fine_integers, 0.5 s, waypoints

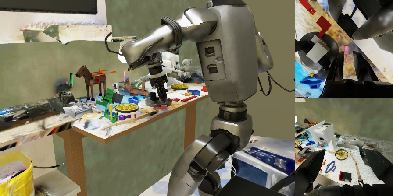R 165 -276 203, 90 36 -25, 37 -93 -3, 82. L 162 78 41, -19 -19 -96, -73 68 1, 18. Camera -363 749 302, 64 -71 -29, -74 -67 0
16450,-27622,20295,-22699,-4103,-17400,8180,16160,7755,4112,11519,-26495,1399,1849

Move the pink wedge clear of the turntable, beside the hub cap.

16450,-27617,20301,-22698,-4108,-17401,8180,16522,7610,3538,11540,-26554,1502,1835
